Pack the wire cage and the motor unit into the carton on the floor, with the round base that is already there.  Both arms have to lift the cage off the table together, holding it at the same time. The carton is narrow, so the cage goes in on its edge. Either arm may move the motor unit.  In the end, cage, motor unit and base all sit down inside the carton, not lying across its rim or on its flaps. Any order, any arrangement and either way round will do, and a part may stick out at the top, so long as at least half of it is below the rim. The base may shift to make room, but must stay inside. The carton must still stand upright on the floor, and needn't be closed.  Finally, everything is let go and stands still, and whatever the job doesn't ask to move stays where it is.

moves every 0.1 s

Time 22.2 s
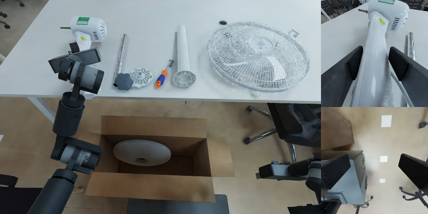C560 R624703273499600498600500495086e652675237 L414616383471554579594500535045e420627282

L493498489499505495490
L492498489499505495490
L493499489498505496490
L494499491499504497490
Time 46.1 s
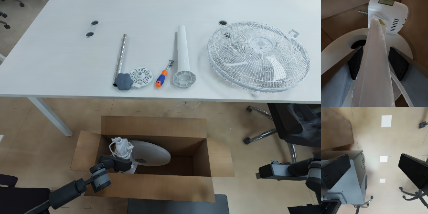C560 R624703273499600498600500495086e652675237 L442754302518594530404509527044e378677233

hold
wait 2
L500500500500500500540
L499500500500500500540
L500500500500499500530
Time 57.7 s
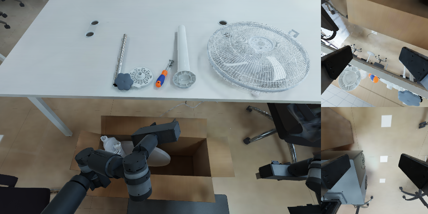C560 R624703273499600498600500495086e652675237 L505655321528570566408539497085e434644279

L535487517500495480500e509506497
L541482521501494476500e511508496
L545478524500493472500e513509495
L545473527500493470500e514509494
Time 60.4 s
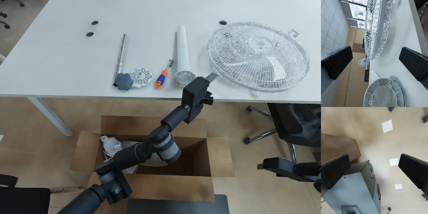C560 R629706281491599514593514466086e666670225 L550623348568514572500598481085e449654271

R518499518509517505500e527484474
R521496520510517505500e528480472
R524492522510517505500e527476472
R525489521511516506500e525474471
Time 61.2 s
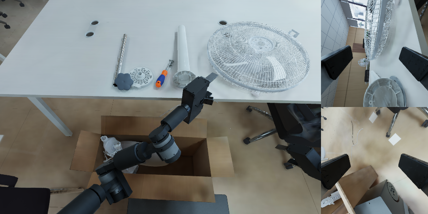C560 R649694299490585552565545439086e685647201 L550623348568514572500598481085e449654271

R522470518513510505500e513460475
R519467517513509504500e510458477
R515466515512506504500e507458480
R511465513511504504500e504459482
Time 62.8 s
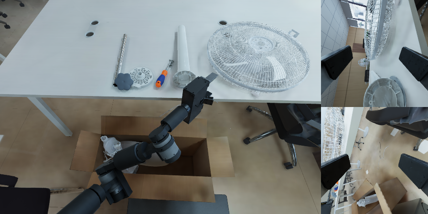C560 R653654312483554583547578459086e685600184 L550623348568514572500598481085e449654271

hold
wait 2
R502498502501500501500e499498499
R509494507502501502500e498494501
R518489513503504503500e497489504
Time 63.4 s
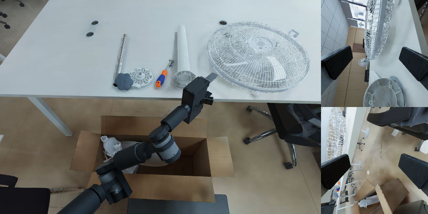C560 R656652314484551584545580460086e684598185 L550623348568514572500598481085e449654271

R525483519504505504500e496484507
R529478523505504504500e495480511
R529475527506504506500e494478515
R527471531507503507500e493477521
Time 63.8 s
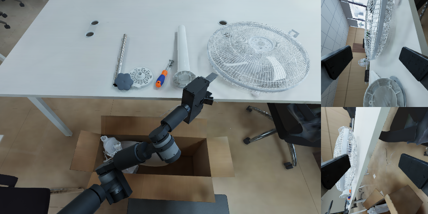C560 R668641325486542590535587465086e682590191 L550623348568514572500598481085e449654271

R521470532507500505500e493480525
R513471533506498506500e492481531
R504471534505495507500e491483535
R494476532504492507500e491487538
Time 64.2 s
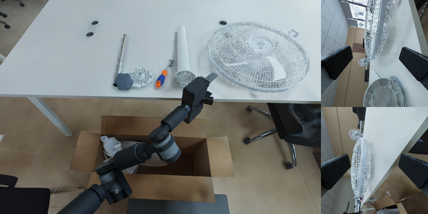C560 R673627339477531592527593475087e679582204 L550623348568514572500598481085e449654271

R485483530503490507500e490491541
R480488527501489507500e491497540
R475494523499489508500e491501539
R474500518498489508500e492504535
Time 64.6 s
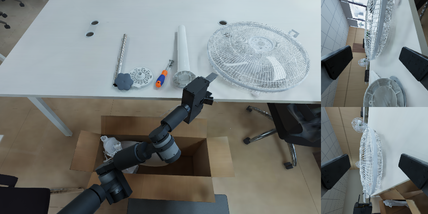C560 R664622350460526588519596481087e676581220 L550623348568514572500598481085e449654271

R475503514498490507500e493507531
R479506509497492505500e494507524
R484505505497494504500e496506518
R491504503499496503500e498505511
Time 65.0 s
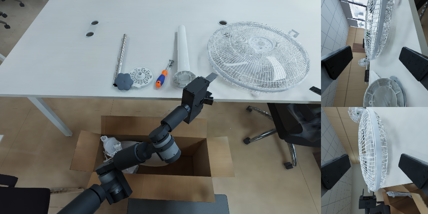C560 R656624354448525582514597479087e674583230 L550623348568514572500598481085e449654271

R497502501e499503505
hold
hold
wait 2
R496501505
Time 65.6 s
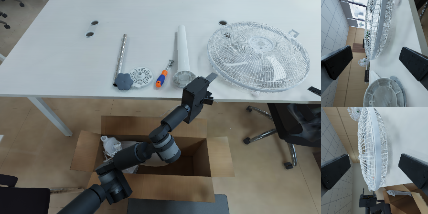C560 R655624355447524581513597480087e674584231 L550623348568514572500598481085e449654271

R493503510
R493504512
R493504511500501500500
R493504510
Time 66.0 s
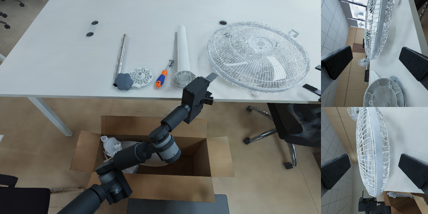C560 R653626359448524582513597479087e672584235 L550623348568514572500598481085e449654271

R494503509
R495503507
R496503506
R496502506
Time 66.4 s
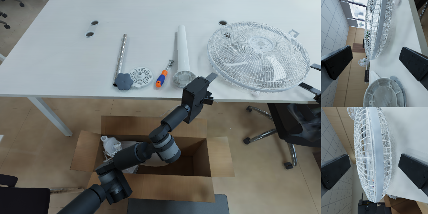C560 R651627362448524582513597479087e670585238 L550623348568514572500598481085e449654271

R496502506
R497502506
R497502505500501500500
R497501504
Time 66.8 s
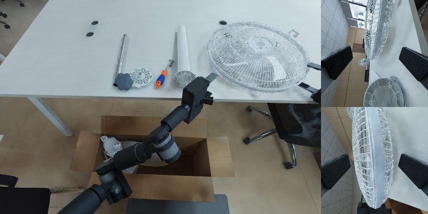C560 R650628365449524582513597479087e669586240 L550623348568514572500598481085e449654271

R498500504
R498500504
R498501503
R498502502
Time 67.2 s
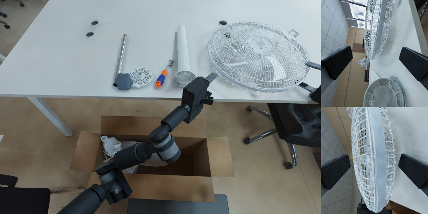C560 R649628366449524582513597479087e668586242 L550623348568514572500598481085e449654271

R498501502
R498501503
R499501502
R499500502
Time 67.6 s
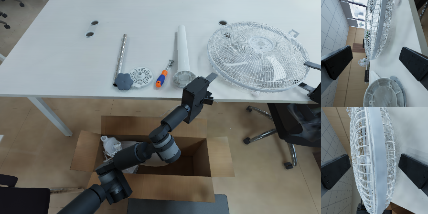C560 R648628367449524582513597479087e668586243 L550623348568514572500598481085e449654271

R499500502
R498501502
R499501502
R499501502
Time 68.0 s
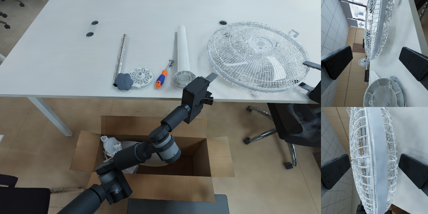C560 R648628368449524582513597479087e667587243 L550623348568514572500598481085e449654271

R499501502
R499500502
R499500502
R499501502
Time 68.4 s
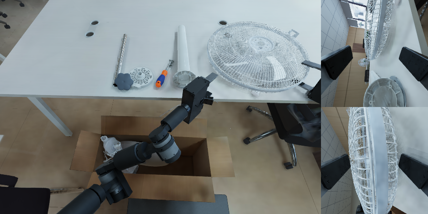C560 R647629369449524582513597479087e667587244 L550623348568514572500598481085e449654271

hold
R499500500500501500460
R499500500500501500460
R500500500500500500460
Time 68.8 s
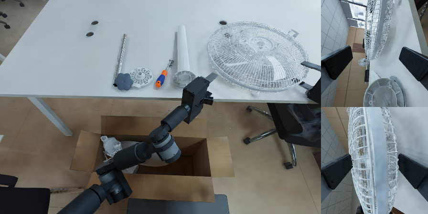C560 R647629369449524583513597479078e667587244 L550623348568514572500598481085e449654271

R500500500500500500460
R500500500500500500460
R500500500500500500460
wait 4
R497495499498500498490
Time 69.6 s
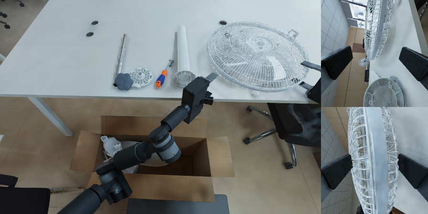C560 R647628369449525583513597479078e666586244 L550623348568514572500598481085e449654271

R494490499497500496490
R493487500497500495490
R492487500497500495490
R492487500497500496490
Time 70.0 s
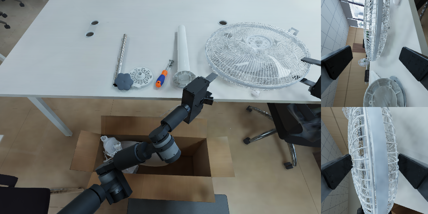C560 R644623369452532581518595473078e663581243 L550623348568514572500598481085e449654271

R493489500497499496490
R492494496498499498490
R488497493
R488497493500500499490
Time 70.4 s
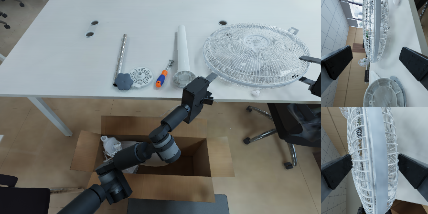C560 R640621368452535580520593471078e661577242 L550623348568514572500598481085e449654271

R489497493
R490497494499500499490
R490497494
R493498496
